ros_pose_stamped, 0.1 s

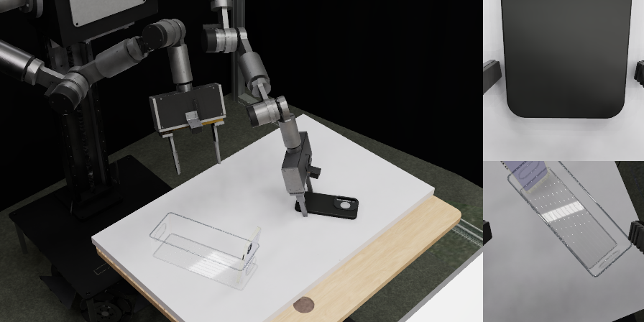R 570 -50 264, 40 -14 -91, -34 -94 0, 92. L 640 260 14, 20 15 -97, 59 -81 -1, 92. Base. Camera 1603 -826 1300, -59 52 -62, 66 75 0
right_pose: {position: {x: 0.5699, y: -0.0500, z: 0.2642}, orientation: {x: 0.961, y: -0.169, z: 0.214, w: 0.036}}
right_gripper: {position: 0.0919}
left_pose: {position: {x: 0.6402, y: 0.2596, z: 0.0138}, orientation: {x: -0.943, y: -0.307, z: -0.118, w: 0.043}}
left_gripper: {position: 0.0917}
base: {forward: 0.0000, left: 0.0000, turn_left: 0.000}

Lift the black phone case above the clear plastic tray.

right_pose: {position: {x: 0.5699, y: -0.0500, z: 0.2642}, orientation: {x: 0.961, y: -0.169, z: 0.215, w: 0.036}}
right_gripper: {position: 0.0920}
left_pose: {position: {x: 0.6402, y: 0.2597, z: 0.0138}, orientation: {x: -0.943, y: -0.307, z: -0.118, w: 0.044}}
left_gripper: {position: 0.0857}
base: {forward: -0.0001, left: 0.0000, turn_left: 0.000}
